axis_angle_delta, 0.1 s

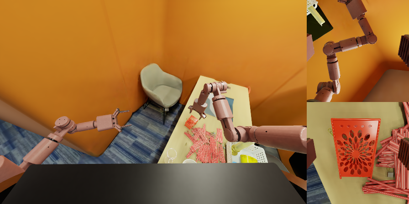R 534 -348 122, 12 -13 -98, -75 -66 0, 79. L 408 140 284, 22 -98 0, 80 18 57, 81. Base. Camera 60 0 795, 69 0 -73, -1 -100 0

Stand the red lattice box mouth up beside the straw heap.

right position: 0.2 0.0 -0.2; rotation: -0.13 -0.92 0.37 0.2; gripper: 8.1
left position: 0.0 0.0 0.0; rotation: -0.01 0.03 1.00 0.1; gripper: 8.1
base: 0.0 0.0 0.0
